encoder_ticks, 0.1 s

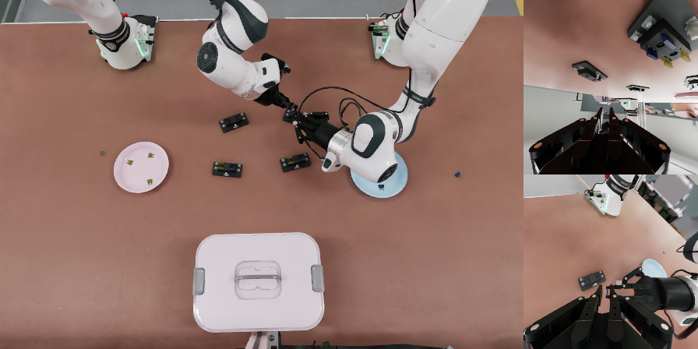R joints 30 26 32 -117 49 164 -128, 315 94 146, -13 60 -79, 68 63 37, 18. L joints -19 36 -8 -113 -57 101 -35, 333 114 108, -69 -62 -38, 69 -73 -5, 16. Camera 869 28 1034, -35 -3 -94, -1 100 -2
2390,2349,2410,713,2605,3911,595,18,1828,2456,1962,766,1405,3192,1649,16

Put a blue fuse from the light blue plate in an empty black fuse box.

2390,2349,2410,713,2605,3911,595,18,1829,2449,1961,759,1401,3192,1657,0
